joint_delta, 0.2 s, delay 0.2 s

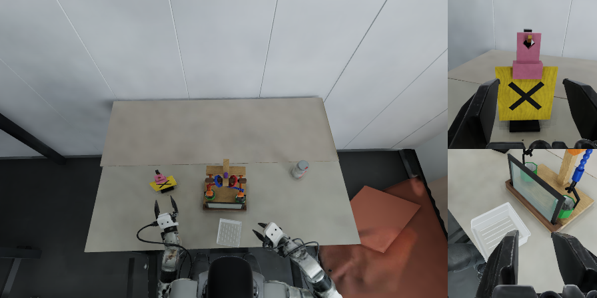R joints 4 -70 -41 -51 90 60 14, 204 -108 176, 53 66 -54, 78 -63 0, 28. L joints 5 23 10 -35 -26 16 25, 307 260 154, 94 33 5, 33 -94 1, 53. Camera 78 22 1104, 44 1 -90, 3 -100 1

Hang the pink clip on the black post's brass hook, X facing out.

R531548525692269443776501 L501500500500501500500501
